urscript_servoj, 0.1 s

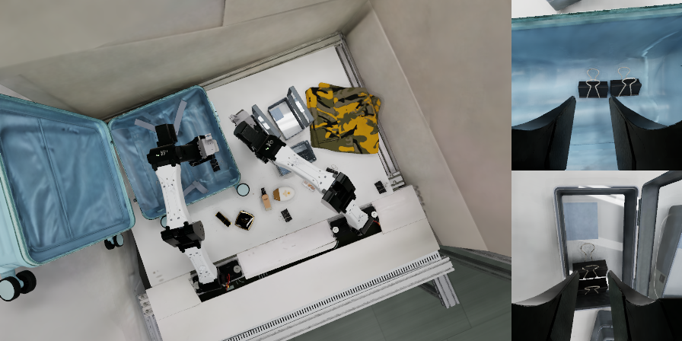R joints 33 133 118 -45 14 11, 474 -42 76, 54 5 -84, 28 -95 13, 35. L joints -8 142 142 -81 42 85, 486 155 115, 1 -68 -74, -99 7 -8, 39. Camera 278 28 1061, 7 -3 -100, -36 -93 0
servoj([0.5790, 2.3277, 2.0563, -0.7771, 0.2521, 0.1862]) # right
rq_move(162) # right
servoj([-0.1364, 2.4848, 2.4698, -1.4193, 0.7331, 1.4785]) # left
rq_move(150) # left

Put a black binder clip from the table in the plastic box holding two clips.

servoj([0.6127, 2.1299, 1.8622, -0.7419, 0.2815, 0.2195]) # right
rq_move(148) # left
